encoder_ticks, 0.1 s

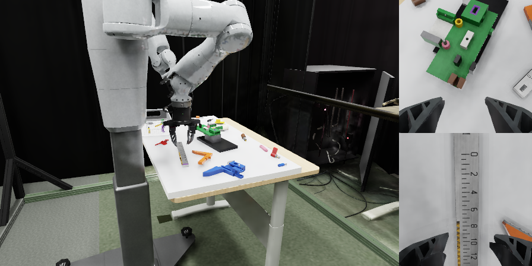R joints -3 -91 -36 -106 123 44 -39, 204 62 46, 1 1 -100, 98 -18 0, 46. L joints -62 -39 114 -129 -76 -3 0, 287 261 133, 32 -35 -88, -79 -61 -5, 41. Camera -75 -883 422, 33 89 -32, 94 -35 0
2016,1017,1638,836,3449,2551,1609,46,1347,1607,3347,580,1185,2010,2047,41

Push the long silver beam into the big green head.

1991,993,1603,876,3417,2526,1642,44,1347,1607,3347,580,1185,2010,2047,41
